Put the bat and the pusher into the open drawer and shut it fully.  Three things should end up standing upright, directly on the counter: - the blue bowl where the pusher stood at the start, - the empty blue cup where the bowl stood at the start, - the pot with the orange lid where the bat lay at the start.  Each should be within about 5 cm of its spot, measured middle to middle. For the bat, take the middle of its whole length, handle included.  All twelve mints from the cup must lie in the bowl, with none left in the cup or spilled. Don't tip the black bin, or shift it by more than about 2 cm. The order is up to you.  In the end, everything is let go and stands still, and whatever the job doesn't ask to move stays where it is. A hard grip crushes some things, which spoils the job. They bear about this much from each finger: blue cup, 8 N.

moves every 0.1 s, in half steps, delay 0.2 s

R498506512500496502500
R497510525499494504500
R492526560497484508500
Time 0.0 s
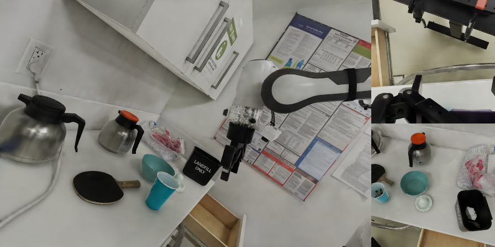C508 R565539397535594499452517414088e637427343

R489540593496478513500
R487558631496470517500
R486570656495464521500
R484578668495462521484
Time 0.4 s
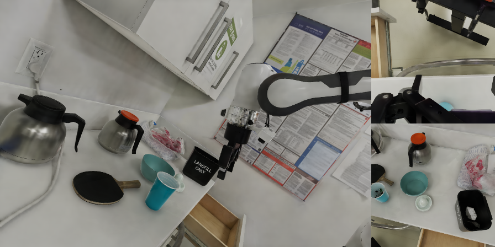C508 R564542404530595500457514411088e636427346

R481580675493460521484
R475578677495460519487
R469576680495462519500
R465576681495462519500
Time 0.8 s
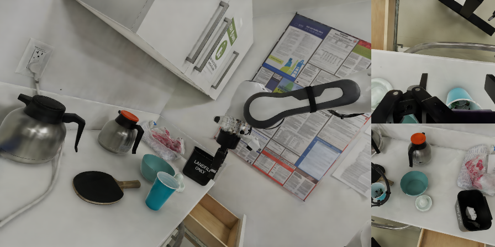C508 R562553427518598502472507404073e629429357

R463578681495462519500
R461578677493462521500
R461578675493462521500
R463572661493464521500
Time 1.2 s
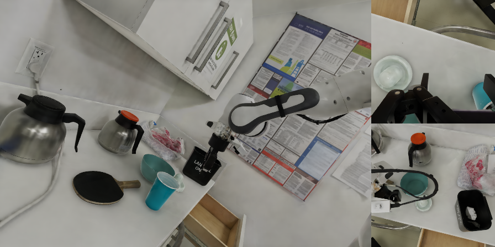C508 R560565454507600503493503400072e619435376

R463564649495466521500
R463552624495472519500
R464542604497476519500
R467528578496482515500
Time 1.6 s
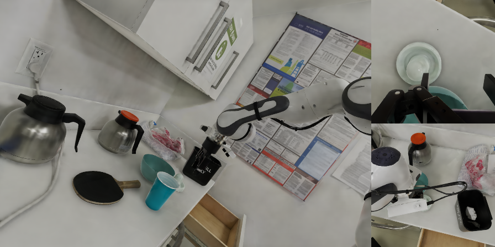C508 R558574473500600501507501400072e614444390

R472518557498486512500
R477508536497490508500
R481500521497494507500
R484496512497496507500
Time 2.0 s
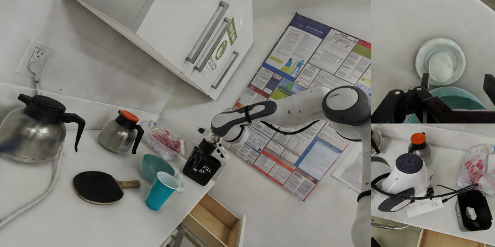C508 R556580483494600499515500401072e613451398

R487494508497496507500
R491494507497498505500
R493496507
R495496507
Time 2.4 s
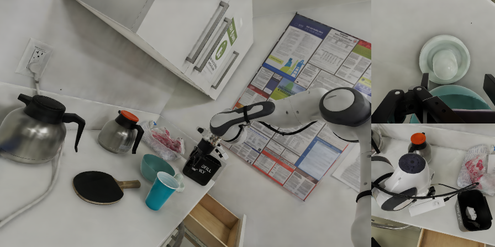C508 R554580484493600499517501401072e613452400

R497500505
hold
hold
hold
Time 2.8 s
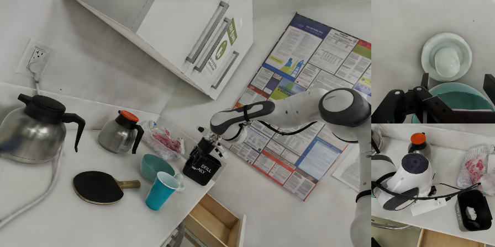C508 R554579485492600498517500401072e613452400

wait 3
R496510501501500496500
R494522501503500492500
R488552504504500487500
R487578506505500481500
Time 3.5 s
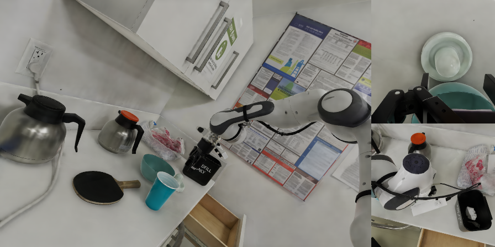C508 R553580485492600498518499402072e612454401

R492588511506502483500
R494588515506502487500
R499568520509504491500
R503546524509504493500
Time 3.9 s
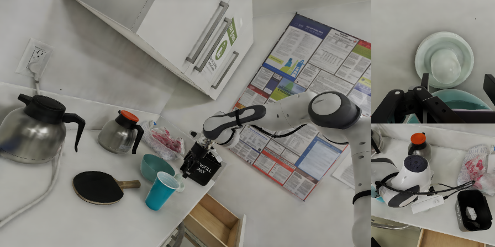C508 R551590483497600496519497402072e609458404

R503524522509504495500
R501508520509504495500
R501502518510502497500
R502500516510502497500
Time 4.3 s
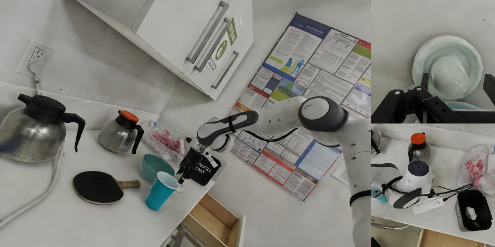C508 R551597484498600495519496402072e606463407

R502502514509502495500
R504502514509502495500
R501502510508502497460
R501502506506502497460
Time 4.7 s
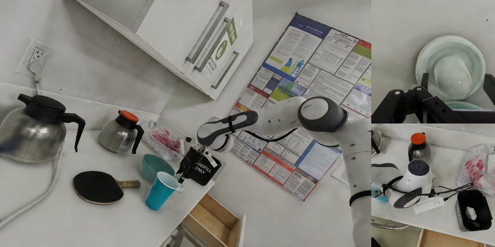C508 R551597485499600497519497402072e606463407

R502502502504502499460
R504502499502502500460
R504500497500500500460
R503500495500500500460
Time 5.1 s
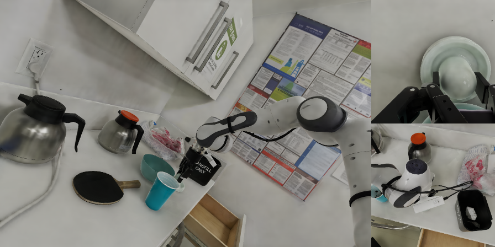C508 R551597486500600500518500402046e605463406

R503500495500500500460
R503500495500500500460
R503500495
R503500495
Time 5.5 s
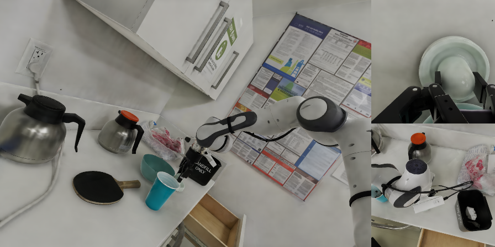C508 R551597486500600500518500402043e605463406

R503500495
R503500495
R508494499
R510488501
R532482514
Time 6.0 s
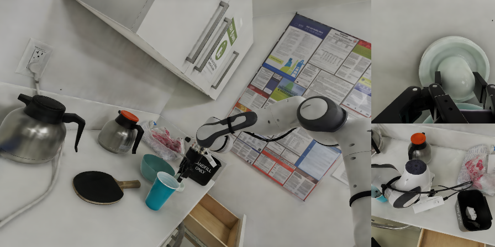C508 R551597486500600500518501402043e605463406

R552476527
R570472538
R577468545
R568468541
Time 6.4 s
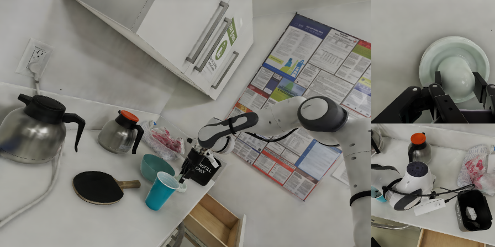C508 R556597488501600501516501401043e607463406

R557470534496494503490
R537474521496494501490
R522476511496494501490
R507478503496494501490
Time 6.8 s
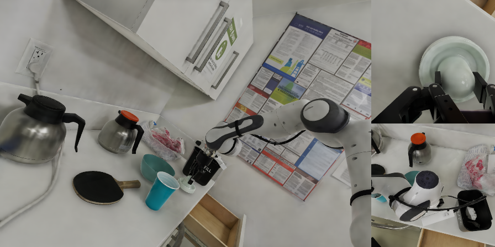C508 R567595495501600502515502401043e611462408

R500478500496494501490
R498478498496492501490
R498478498496492501490
R498478498496494501490
R498482498496496501490
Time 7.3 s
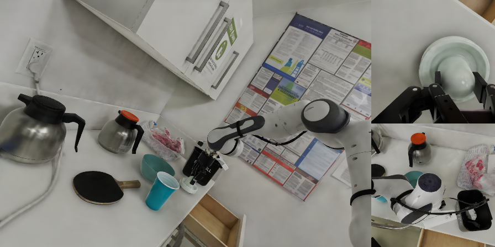C508 R569595496501600502515502401043e612462408

R498486500
R496494501
R496500501
R494504503
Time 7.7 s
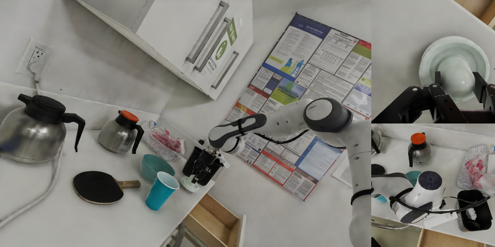C508 R569592496501600501518500402043e613460408

R494504503
R494504503
R494504503
R496506503
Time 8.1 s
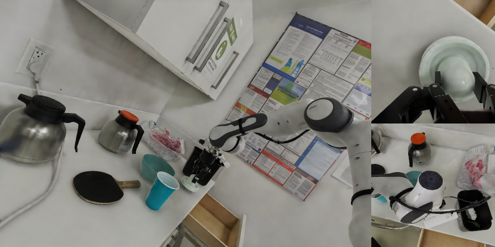C508 R569592496501600500518500402043e613460408

R496506503
R498506502
R498506502
R498504502
hold
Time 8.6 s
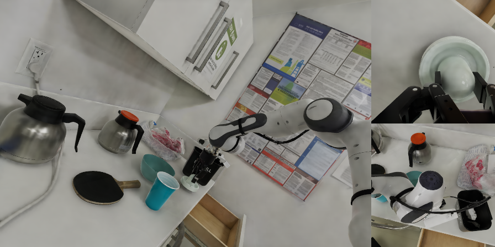C508 R569592496501600500517500402043e613461408

hold
hold
hold
hold
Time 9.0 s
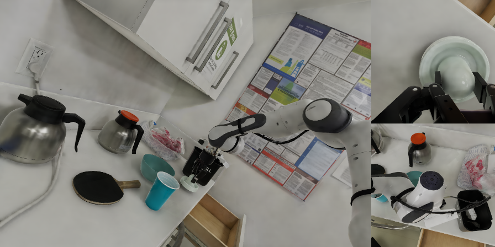C508 R569592496500600500517500402043e613461408

R512498496500498500490
R523496493500496500490
R560488493500494500490
R590482491500492500490
R629468498500492502490
R654456504500492502490
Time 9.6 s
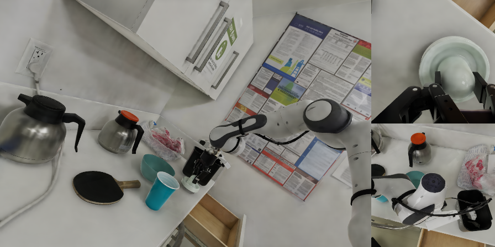C508 R572593497501600500520499402043e615461409

R664452505502492502490
R666456502502492502490
R651478480502492502490
R636500462502494502490
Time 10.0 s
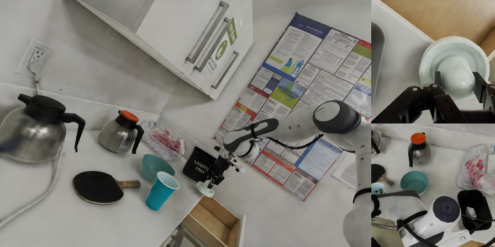C508 R598588502500600499524499403043e625456408

R618532433502494500490
R606558410502494500490
R590582394504494499490
R583598387504494499490
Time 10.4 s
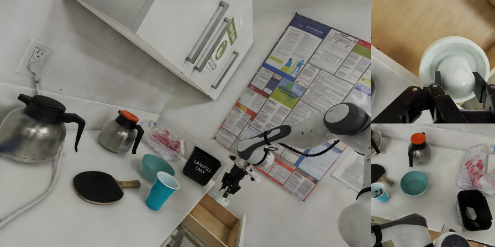C508 R617591499500600498526498404043e632454407

R566604400504494499490
R555610417504496499490
R540616442506496499490
R530620459506496497490
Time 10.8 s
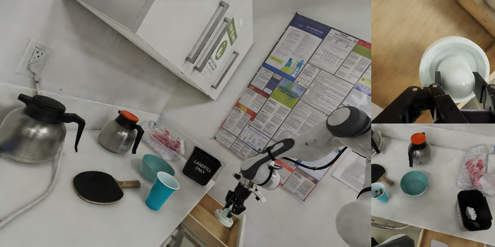C508 R628606485499600498529498404043e637455409

R521618475506496497490
R514616486504496497490
R512600498504496497490
R509584509506498497490
